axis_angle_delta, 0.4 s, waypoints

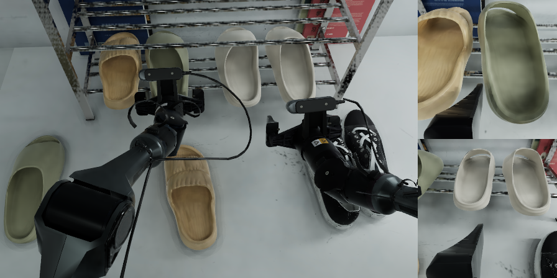R 445 -102 139, 89 7 -46, 9 -100 1, 99. L 549 165 108, 84 3 -54, 2 -100 -1, 99. Camera 4 101 777, 53 -2 -85, -5 -100 0

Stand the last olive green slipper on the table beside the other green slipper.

right position: 0.0 0.0 0.0; gripper: 9.9
left position: 2.1 0.2 -1.8; rotation: -0.32 -0.70 0.65 1.3; gripper: 9.9
